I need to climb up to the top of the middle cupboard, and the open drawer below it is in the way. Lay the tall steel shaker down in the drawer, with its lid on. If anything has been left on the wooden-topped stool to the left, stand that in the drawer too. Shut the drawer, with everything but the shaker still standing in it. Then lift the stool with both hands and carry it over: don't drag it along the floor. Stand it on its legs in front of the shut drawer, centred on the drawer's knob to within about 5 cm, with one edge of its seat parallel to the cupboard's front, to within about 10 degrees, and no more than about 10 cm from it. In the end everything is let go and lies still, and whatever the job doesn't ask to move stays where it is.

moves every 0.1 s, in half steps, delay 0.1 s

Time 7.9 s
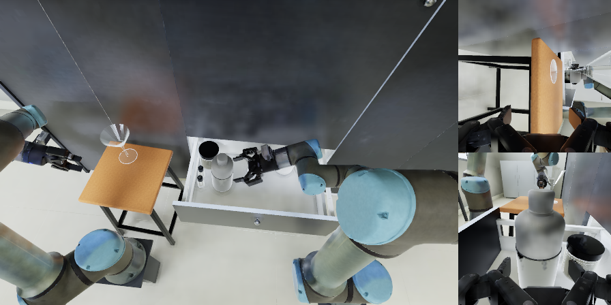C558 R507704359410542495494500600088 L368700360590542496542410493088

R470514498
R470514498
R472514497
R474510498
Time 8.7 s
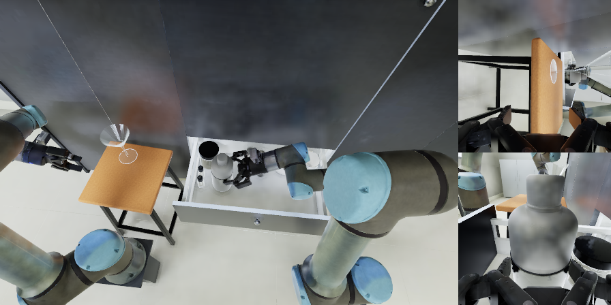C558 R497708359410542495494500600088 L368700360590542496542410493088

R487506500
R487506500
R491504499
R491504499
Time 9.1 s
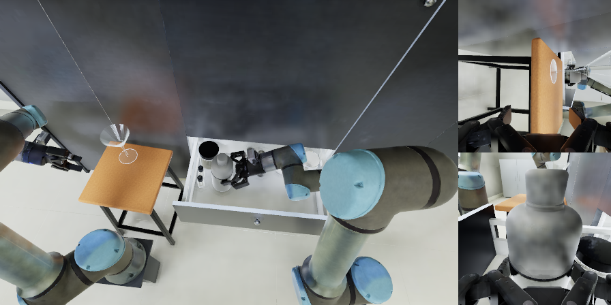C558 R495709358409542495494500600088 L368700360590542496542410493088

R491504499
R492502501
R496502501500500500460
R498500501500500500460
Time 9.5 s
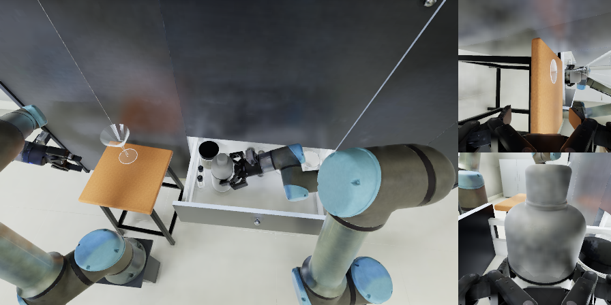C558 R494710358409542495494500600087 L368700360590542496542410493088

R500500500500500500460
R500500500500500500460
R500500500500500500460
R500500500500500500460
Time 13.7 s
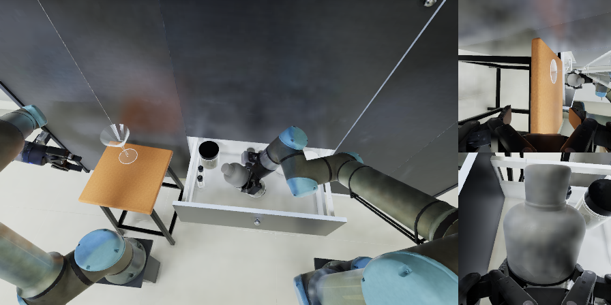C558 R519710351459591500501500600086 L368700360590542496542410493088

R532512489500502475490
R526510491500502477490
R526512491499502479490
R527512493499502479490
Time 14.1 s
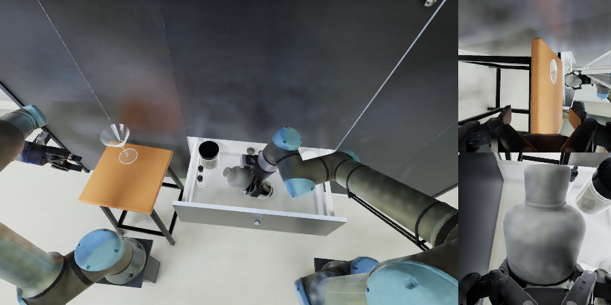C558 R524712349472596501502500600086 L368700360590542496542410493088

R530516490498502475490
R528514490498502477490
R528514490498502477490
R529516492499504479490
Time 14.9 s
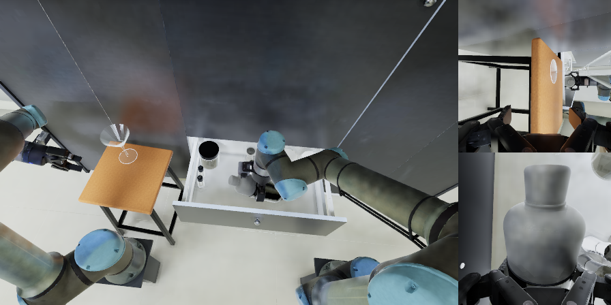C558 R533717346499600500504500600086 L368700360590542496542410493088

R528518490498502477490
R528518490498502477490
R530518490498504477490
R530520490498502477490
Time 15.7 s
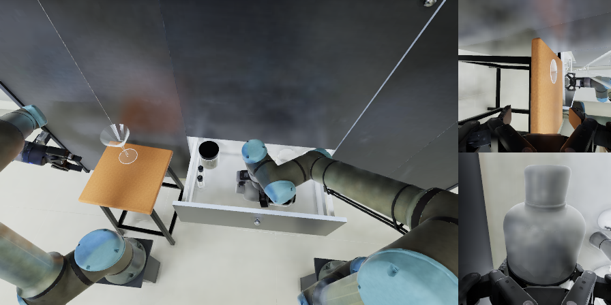C558 R544723343528596498507500600086 L368700360590542496542410493088

R521514495499502484490
R528520490498502477490
R528518490498502477490
R519514493499500485490
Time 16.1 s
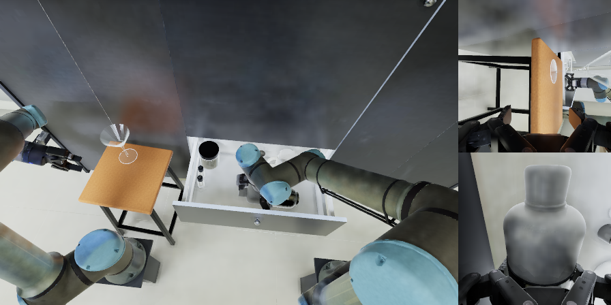C558 R548726341538593497508500600086 L368700360590542496542410493088

R509512497499500492490
R501512497
R501512497
R502508499
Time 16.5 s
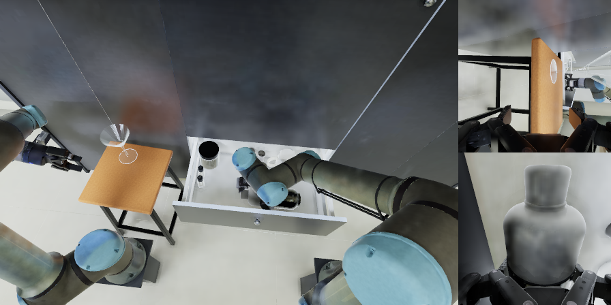C558 R550728341542591497508500600086 L368700360590542496542410493088

R502508499
R502506499
R502504499500500500514
hold
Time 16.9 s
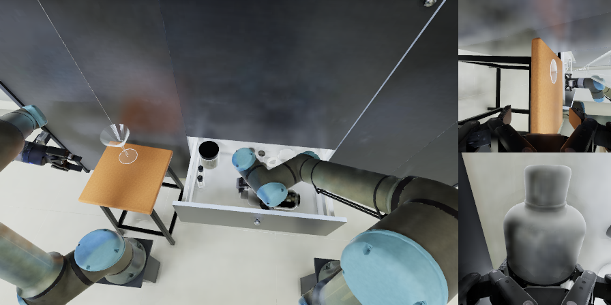C558 R549729341542591497508500600086 L368700360590542496542410493088

hold
hold
hold
hold
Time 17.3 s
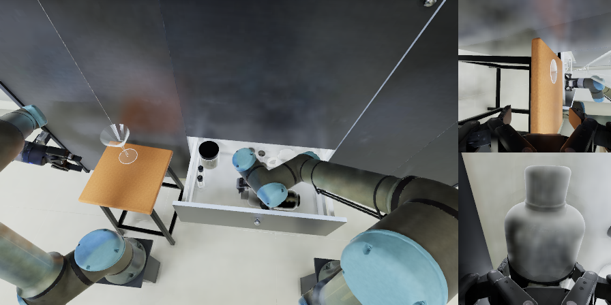C558 R550729341542591497508500600088 L368700360590542496542410493088

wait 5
R496496501
R494490500
R490480501
R487472500
R484468501
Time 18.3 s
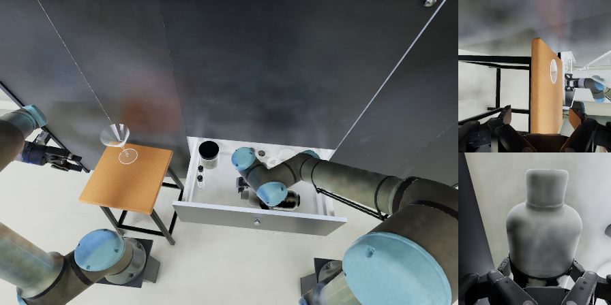C558 R549727341543590497508500600088 L368700360590542496542410493088

R484468501
R484470501
R484470501
R483470500
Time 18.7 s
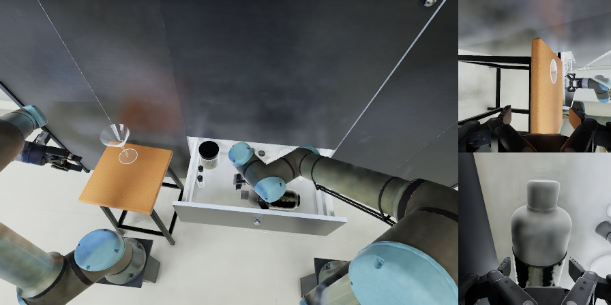C558 R546721341543590497508500600088 L368700360590542496542410493088

R485472501
R487472500499500504500
R485472501501500508500
R485468501499500511500
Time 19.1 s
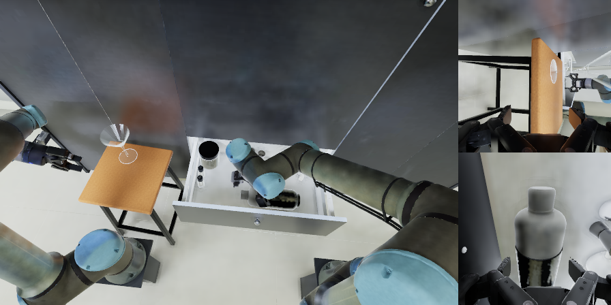C558 R544716341541591497508500600088 L368700360590542496542410493088

R485468501501500510500
R486468503501500510500
R485472501501500508500
R486470503499500509500
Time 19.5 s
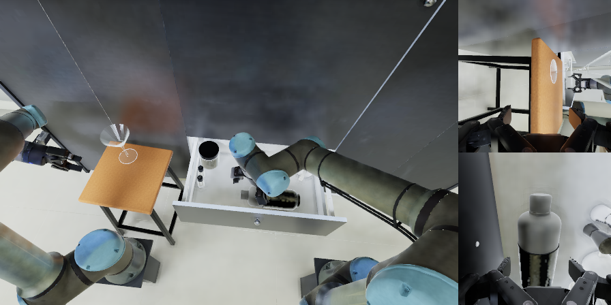C558 R542711341536593497508500600088 L368700360590542496542410493088

R485470501499500509500
R486468503501500510500
R485468501501500510500
R486468503501500510500
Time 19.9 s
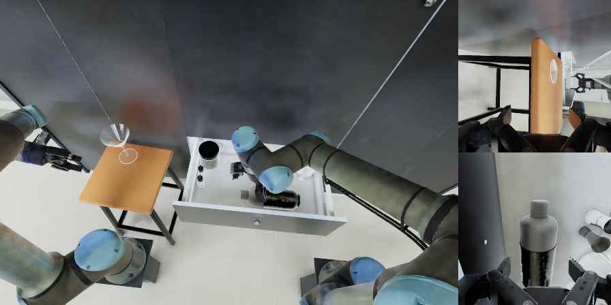C558 R539706342530595497508500600088 L368700360590542496542410493088

R487470500501500510500
R492482501500500506500
R496492499
hold
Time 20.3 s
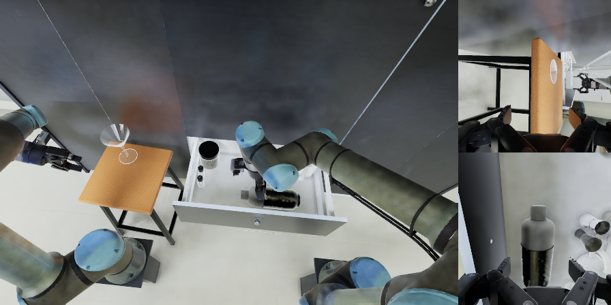C558 R537701342525597498508500600088 L368700360590542496542410493088

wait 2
R493502505501502502500
R475504513505504507500
R448506528509506514500
R419506541514508521500
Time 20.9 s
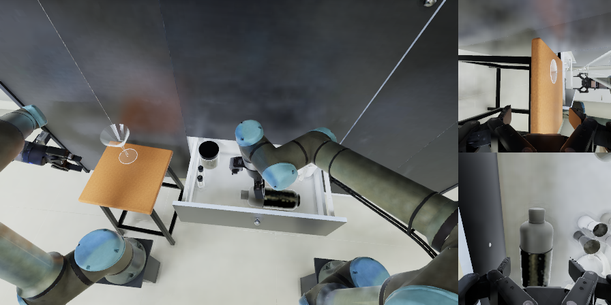C558 R535701343523597499510499600088 L368700360590542496542410493088

R391506553518510528500
R368506558521512535500
R348502563521512541500
R331496563518512547500
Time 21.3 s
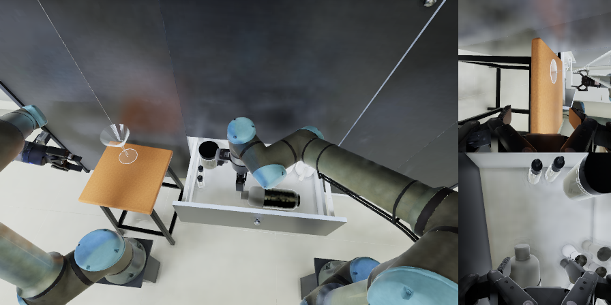C558 R515702353505599509517490598088 L368700360590542496542410493088

R317488559517510549500
R312482550516508554500
R311474540515506554500
R312466527513504557500
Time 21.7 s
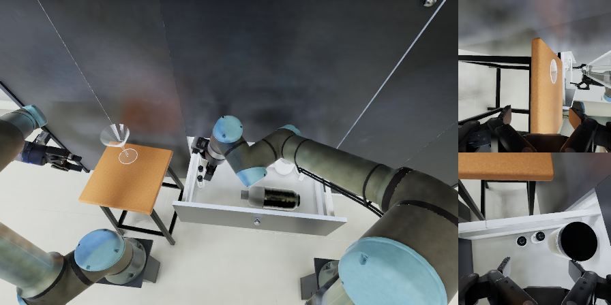C558 R483700363475595520527486595088 L368700360590542496542410493088

R317460515509502556500
R329458500506498555500
R344456489505496551500
R362458476503492546500
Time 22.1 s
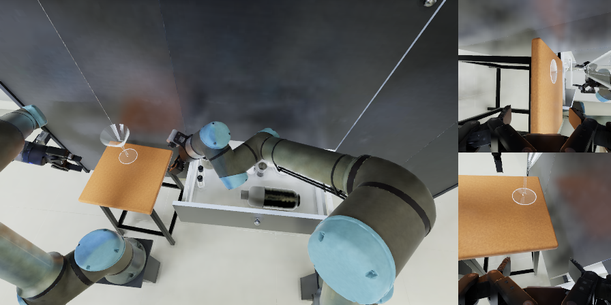C558 R454694366448581526532490594088 L368700360590542496542410493088

R381460469502492542500
R402466466500490536500
R424472469500492530500
R445480475499494522500
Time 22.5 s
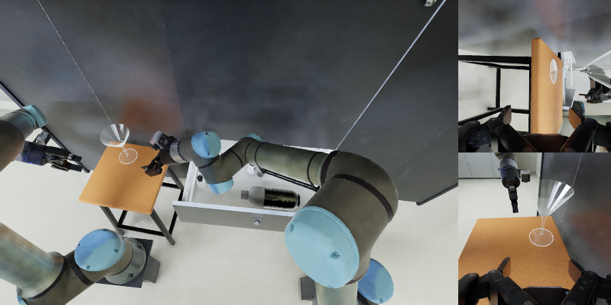C558 R430686361425562523528498596088 L368700360590542496542410493088

R467488484500496513500
R484496491
R497498497
hold
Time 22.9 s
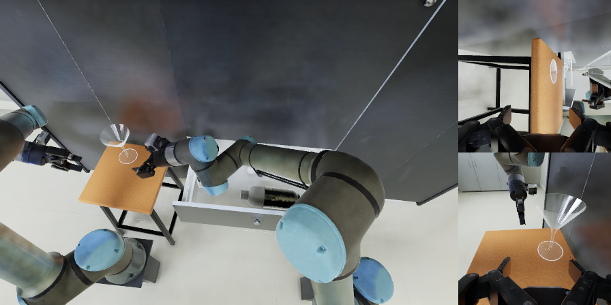C558 R424683358420556521526500597088 L368700360590542496542410493088

hold
hold
R493498509499504498476
R488496519499508496476
R483494529499512496476
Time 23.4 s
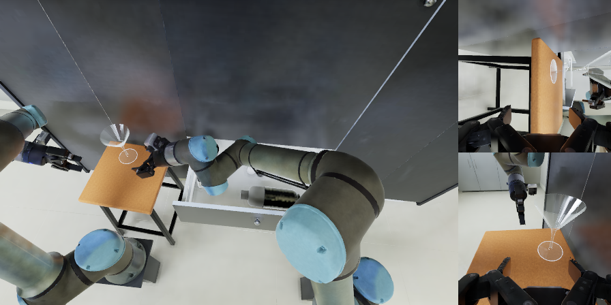C558 R424683359421556522527500596080 L368700360590542496542410493088

R486496526499512496492
R485496524499512496475
R485496524496512495476
R482496527496512495476
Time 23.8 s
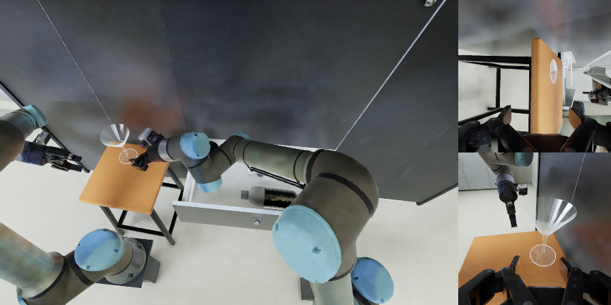C558 R421682364424559528534500594056 L368700360590542496542410493088

R485498524499510496491
R482508517499506498500
R479516514
R474522511
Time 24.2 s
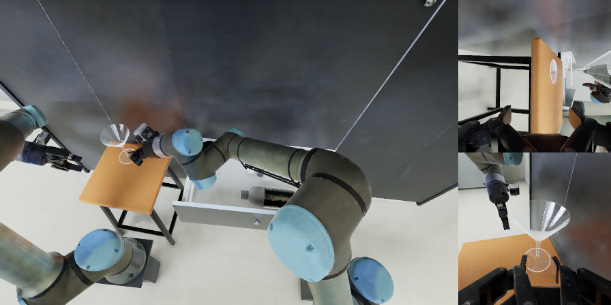C558 R418682368426560531539500592039 L368700360590542496542410493088

R474522511
R475524509
R474522511
R479518507
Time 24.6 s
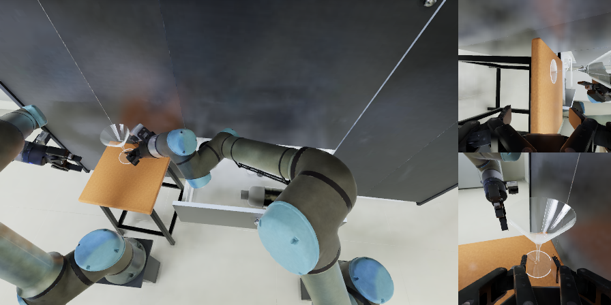C558 R413685369426560531539500592039 L368700360590542496542410493088

R480516509
R479518507
R476522510
R476524510
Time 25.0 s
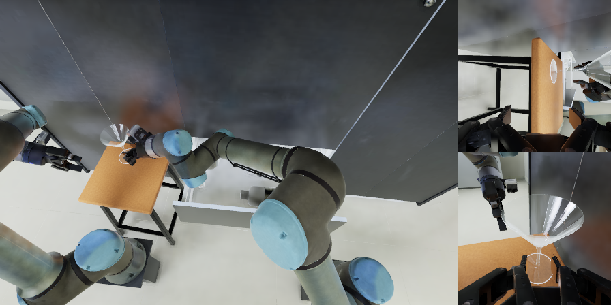C558 R410688371426560531539500592039 L368700360590542496542410493088

R474522511
R474522511
R479518507
R485516505
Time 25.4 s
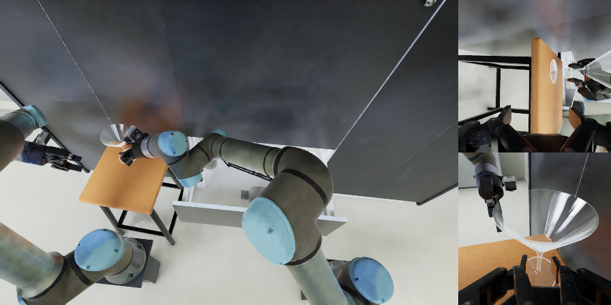C558 R405692373426560531539500592039 L368700360590542496542410493088

R487514505
R487512505
R489512504
R492508503
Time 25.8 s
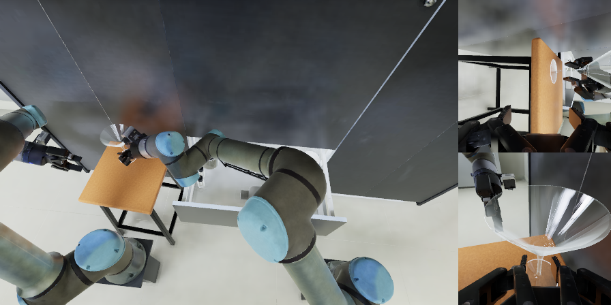C558 R403694374426560531539500592039 L368700360590542496542410493088

R494508502
R498504501500500500461
R498504501500500500461
R500502500500500500462
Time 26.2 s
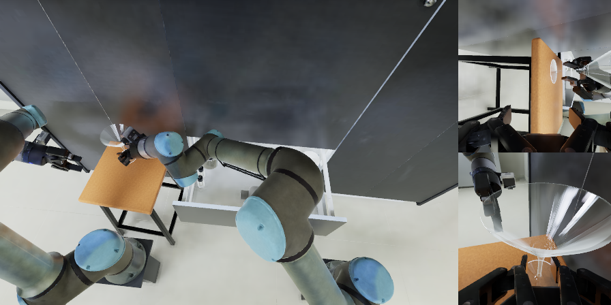C558 R402695374426560531539500592031 L368700360590542496542410493088

R500502500500500500477
R500502500500500500493
R500502500500500500493
R500502500500500500493
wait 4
R500496500
R500488500
R506482492
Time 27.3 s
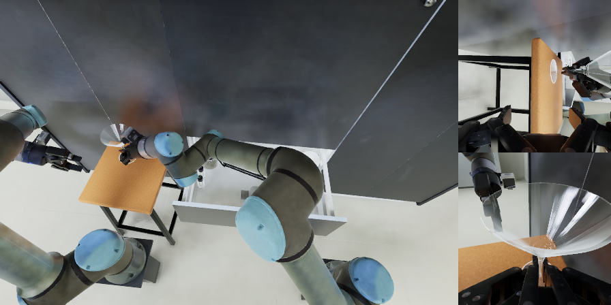C558 R402695374426560531539500592008 L368700360590542496542410493088

R509474482
R510468475
R509466476
R507472483
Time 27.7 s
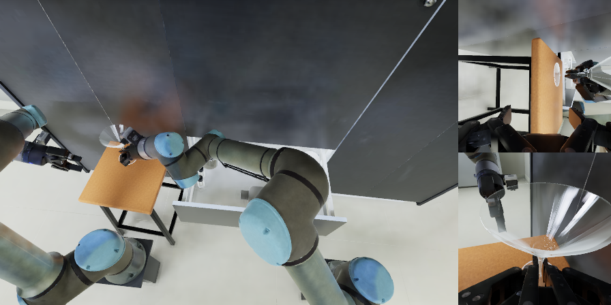C558 R403692371427561531539500592008 L368700360590542496542410493088

R507472483
R508472480
R511468477
R511468477
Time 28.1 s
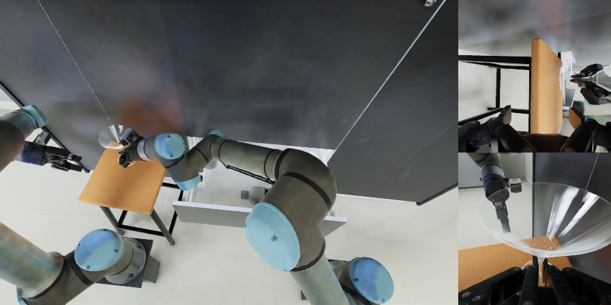C558 R405689368427561531539500592008 L368700360590542496542410493088

R509474482
R504482488
R501488496
R500490500
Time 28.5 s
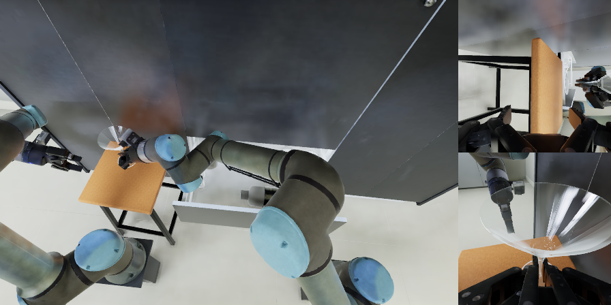C558 R406686365427561531539500592008 L368700360590542496542410493088

R500488500
R500492500
R500494500
hold
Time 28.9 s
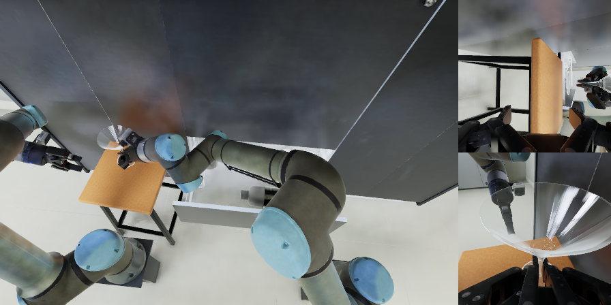C558 R406685365426560531539500592008 L368700360590542496542410493088

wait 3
R508500504499500498493
R527504510500496494493
R559508518501490489493
R591514524501484485493
R620516524501480485493
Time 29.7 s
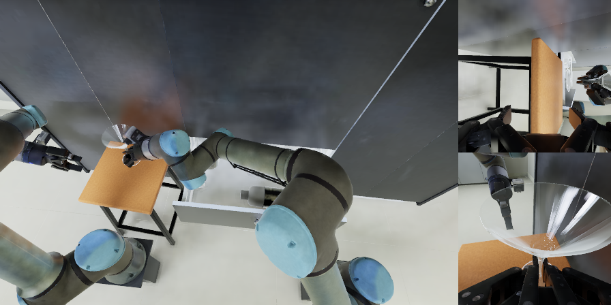C558 R410685366428563529537499593008 L368700360590542496542410493088

R643516520499476484493
R660516510497472486493
R668514497496470489493
R671514481495470493493
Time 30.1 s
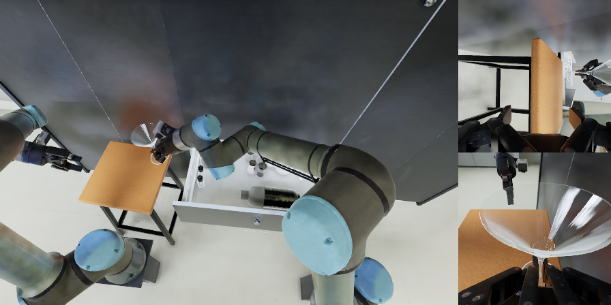C558 R434688370431570519523497597008 L368700360590542496542410493088

R668510465495472498493
R659506453495474504493
R646504445495476510493
R628500441496478514493
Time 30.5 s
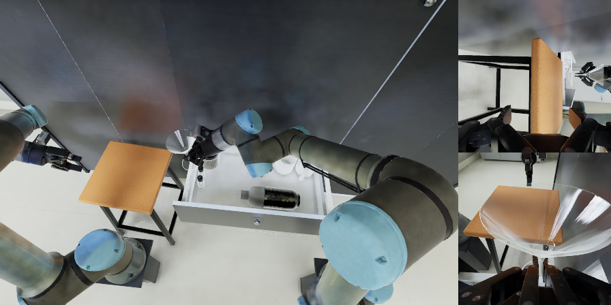C558 R464690364430572504505499600008 L368700360590542496542410493088

R609500441497482516493
R589498446499488515493
R568498453499492515493
R549498464500494513493
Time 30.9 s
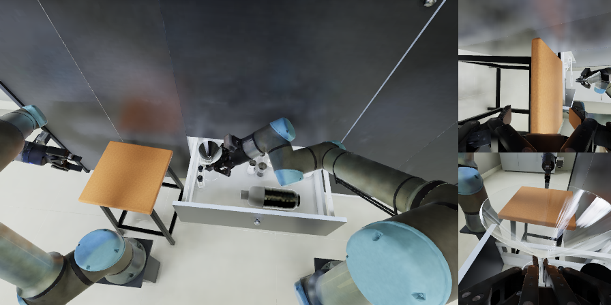C558 R487690353423564494493501600008 L368700360590542496542410493088

R528500478501496508493
R512502492
R503502497
hold
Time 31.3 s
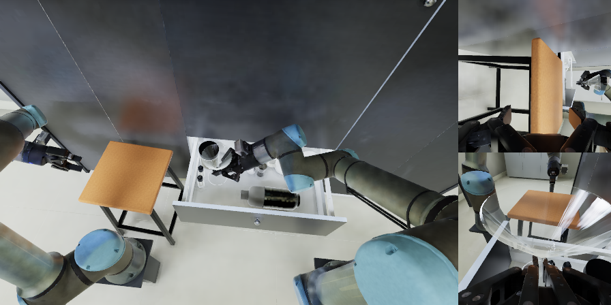C558 R492689349421561492490500600008 L368700360590542496542410493088

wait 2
R501512502
R501524504
R500534506
R500536506
R500536506
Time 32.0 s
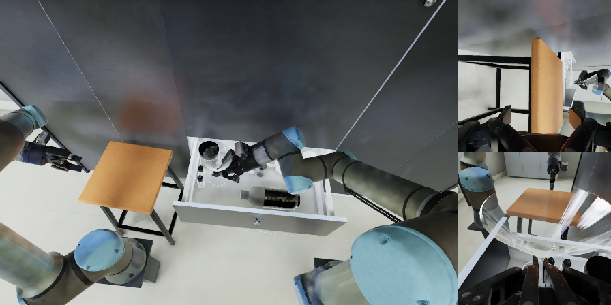C558 R492692350421560493490500600008 L368700360590542496542410493088

R502536506
R502536506
R500530506
R499530504
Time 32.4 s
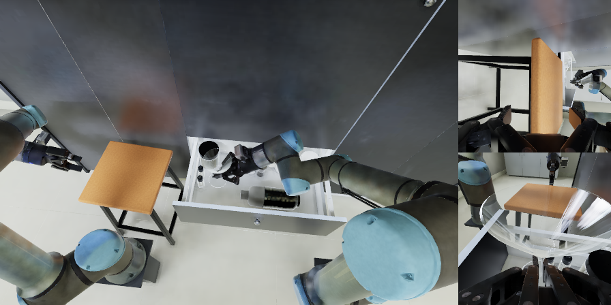C558 R492699351421560493490500600008 L368700360590542496542410493088

R500530506
R502534506
R502534506
R501536504
